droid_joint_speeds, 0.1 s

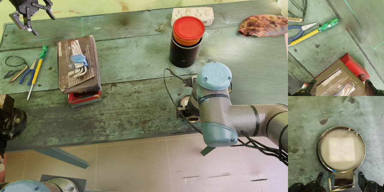R joints 96 -90 141 -141 -90 -179, 332 -133 29, 0 0 -100, 11 -99 0, 67. L joints 98 -65 80 -94 -106 126, 591 452 187, -15 -31 -94, 90 -43 0, 88. Camera 62 -8 760, 43 8 -90, 11 -99 -4

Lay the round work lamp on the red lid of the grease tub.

[0.00, 0.00, 0.01, -0.01, 0.00, 0.00, 0.40, 0.00, 0.00, 0.00, 0.00, 0.00, 0.00, 0.01]
